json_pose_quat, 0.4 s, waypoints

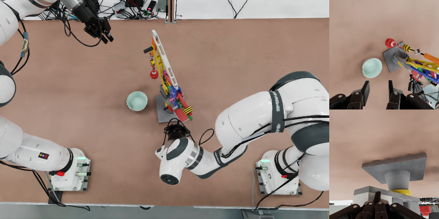R 190 -31 108, 80 -11 -58, 14 99 0, 0. L 500 293 364, -27 -48 -84, -17 -83 53, 36. Camera -124 9 1060, 38 3 -93, 2 -100 -3
{"right": {"position": [0.190, -0.031, 0.108], "rotation": [0.455, 0.062, 0.888, -0.032], "gripper": 0.000}, "left": {"position": [0.500, 0.293, 0.364], "rotation": [0.265, 0.951, -0.118, -0.109], "gripper": 0.036}}

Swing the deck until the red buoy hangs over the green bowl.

{"right": {"position": [0.214, -0.076, 0.117], "rotation": [0.464, -0.043, 0.885, 0.025]}}
